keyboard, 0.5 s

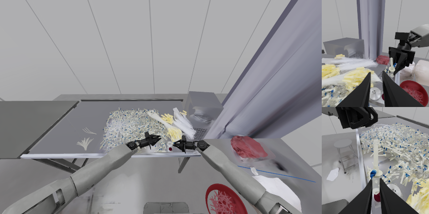R 112 725 342, -93 31 22, 24 3 97, 12. L -10 652 361, 94 -2 34, 34 0 -94, 19. Base. Camera 877, 0 67 74, 100 0 0

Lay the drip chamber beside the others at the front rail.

R> d91 f28 s2 k8 q9 l34 x12 L> a29 f3 s10
